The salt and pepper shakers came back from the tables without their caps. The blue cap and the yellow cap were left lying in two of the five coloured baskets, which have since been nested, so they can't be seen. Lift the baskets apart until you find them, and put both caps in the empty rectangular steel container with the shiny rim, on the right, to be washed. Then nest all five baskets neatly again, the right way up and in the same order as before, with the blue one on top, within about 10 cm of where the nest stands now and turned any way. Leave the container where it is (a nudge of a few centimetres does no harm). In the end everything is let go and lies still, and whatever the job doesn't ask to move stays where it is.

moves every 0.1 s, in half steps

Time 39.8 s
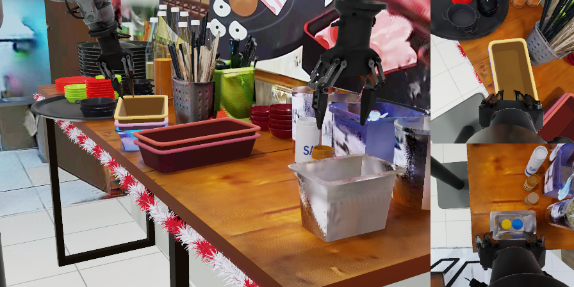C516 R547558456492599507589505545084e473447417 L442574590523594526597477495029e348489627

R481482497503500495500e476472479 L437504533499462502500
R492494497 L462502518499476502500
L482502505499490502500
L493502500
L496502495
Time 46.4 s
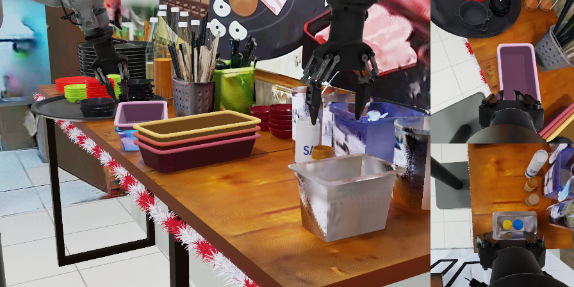C516 R545556455493599507589503545084e470444415 L439578592521594528597477503029e346491627

L461512520499478502500
L481506507499490502500
L488504499
L495504497
L495504497
L495504497
L495504497
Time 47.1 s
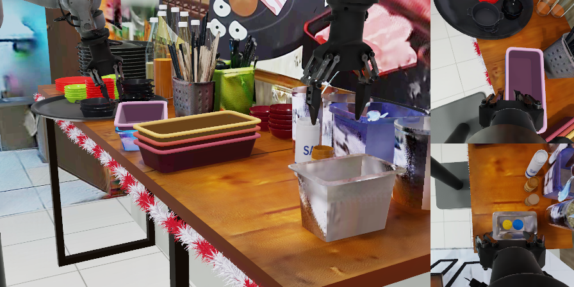C516 R545556455493599507589503545084e470444415 L436579595519594529597478510029e343491627

L498502496
hold
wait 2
L501512503
L503524507
L504536515
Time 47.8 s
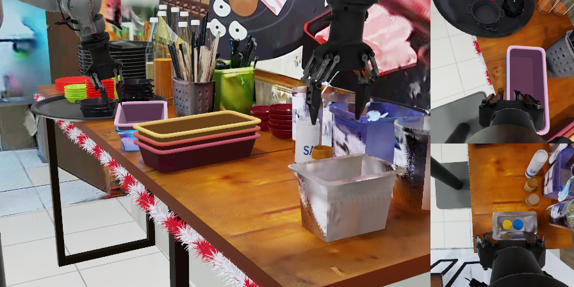C516 R545556455493599507589503545084e470444415 L436583595519594528597478510029e343492627

L507542519
L504534515
L504524512
L504512508501500498471
L504506505500500500471
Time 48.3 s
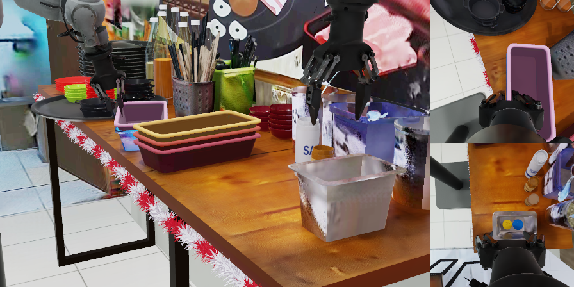C516 R545556455493599507589503545084e470444415 L436589597518594528597478510014e344493627

L502502504500500500481
L502500504500498500492
L501482503500498500492
L501462503500500500492
L505416503
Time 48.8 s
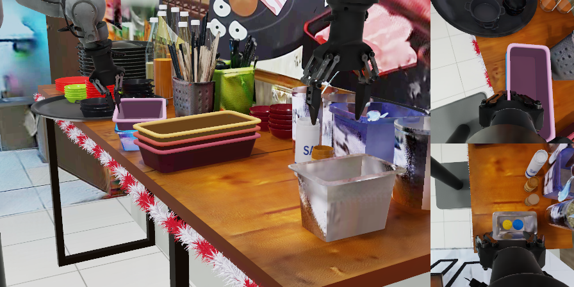C516 R545556455493599507589503545084e470444415 L435584597517595528597480511009e344492627

L508380503
L520396463503520495492
L523428422503540495492
L536466392501556498492
L557482389499564497492
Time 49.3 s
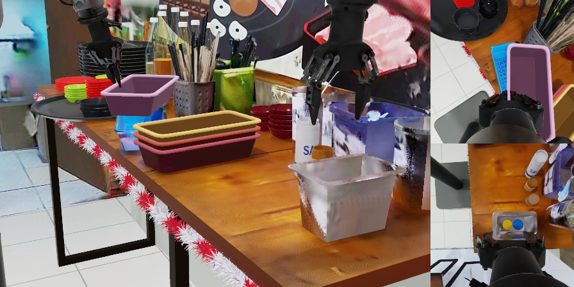C516 R545556455493599507589503545084e470444415 L440567580525594522596479481009e349487627

L575496408498566499492
L589498432498564499492
L613500460501558498492
L629500472501556498492
L629500482501550498492
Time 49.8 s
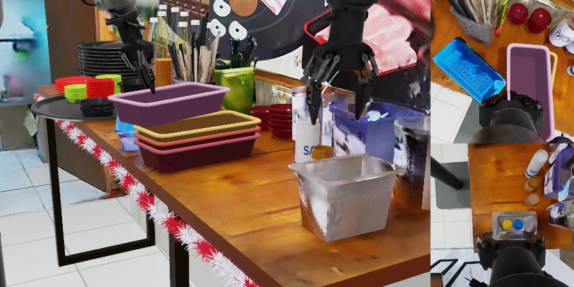C516 R545556455493599507589503545084e470444415 L462567563533594504569478431009e370487625

L622500490501544498492
L588498498501530498492
L557496504499516497492
L528494504499508497492
L512494503
